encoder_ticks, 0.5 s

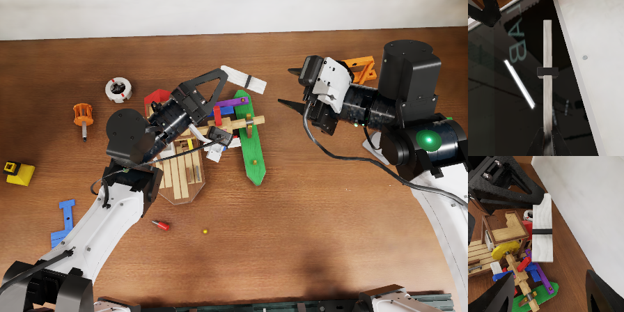R joints 10 77 78 -32 -41 -45, 353 -76 371, 51 76 -40, 85 -38 37, 47. L joints -16 84 46 49 34 111, 392 36 349, 62 -77 15, 43 17 -89, 4. Camera 19 32 914, 37 -2 -93, -4 -100 0
2165,2925,2937,1685,1584,1533,47,1862,3008,2576,2602,2439,3309,4

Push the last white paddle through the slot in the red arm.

2195,2960,2917,1737,1586,1557,48,1861,3008,2586,2609,2433,3308,0
